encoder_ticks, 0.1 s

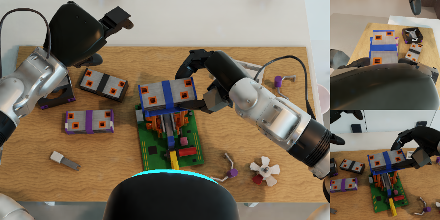R joints -58 -48 55 -11 49 45 -12, 319 1 180, -22 84 -49, 97 25 0, 43, tips -31 58 136, -32 108 128, -56 40 57. L joints -51 68 -55 8 14 -12 20, 380 128 225, 41 -39 -82, 56 -60 57, 69, tips 9 43 133, 9 124 137, 43 42 57. Camera 0 0 859, 38 4 -92, 9 -100 -1
1385,1502,2678,1925,2604,2563,1912,43,-31,58,136,-32,108,128,-56,40,57,1465,2817,1419,2139,2211,1913,2270,69,9,43,133,9,124,137,43,42,57

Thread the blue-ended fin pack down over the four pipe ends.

1401,1507,2689,1927,2587,2545,1904,0,-31,58,136,-32,108,128,-56,40,57,1465,2817,1419,2139,2211,1913,2270,75,9,43,133,9,124,137,43,42,57
